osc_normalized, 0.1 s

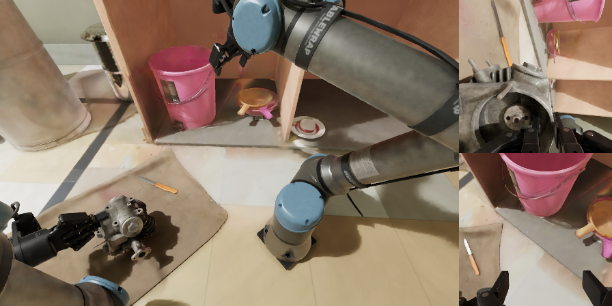R 380 -373 411, 48 -1 -88, -2 -100 0, 87. L 311 123 157, 9 -96 -25, 2 -25 97, 18. Camera -128 -12 692, 57 -39 -72, -59 -81 -3

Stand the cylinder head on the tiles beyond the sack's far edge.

[0.000, 0.000, 0.000, 0.000, 0.000, 0.000, -0.99, 0.000, 0.001, 0.020, 0.007, 0.000, 0.000, 1.00]
